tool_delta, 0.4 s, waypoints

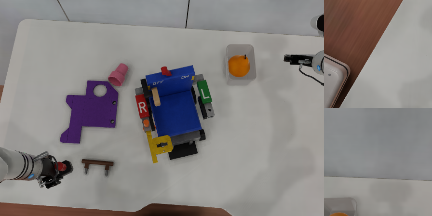R 371 765 379, 0 86 51, 100 0 -1, 48. L -283 836 84, 8 100 4, -44 0 90, 34. Camera 920, 0 95 30, 100 0 0

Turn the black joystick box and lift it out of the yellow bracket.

R501499499500499500501 L530506544500500498466
